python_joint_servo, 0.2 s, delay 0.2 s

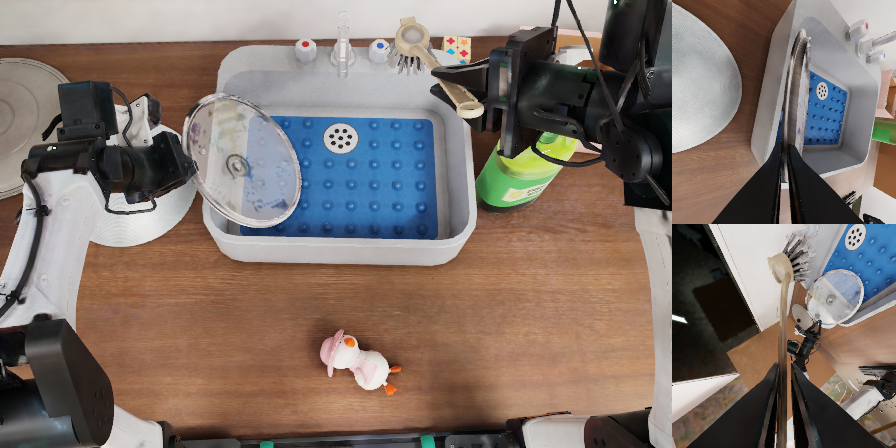R joints 7 88 116 -65 -42 91, 350 -99 443, 51 73 -45, -61 -5 -79, 14. L joints 6 98 77 -44 27 -16, 408 216 162, 42 -41 -81, 15 -85 51, 6. Camera 31 16 894, 36 -2 -93, -3 -100 1
right.servo_j([0.129, 1.538, 2.020, -1.128, -0.726, 1.587])
right.gripper.move(0.014)
left.servo_j([0.101, 1.708, 1.342, -0.765, 0.465, -0.273])
left.gripper.move(0.006)

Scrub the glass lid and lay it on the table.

right.gripper.move(0.000)
left.servo_j([0.073, 1.611, 1.442, -0.883, 0.598, -0.429])
left.gripper.move(0.000)
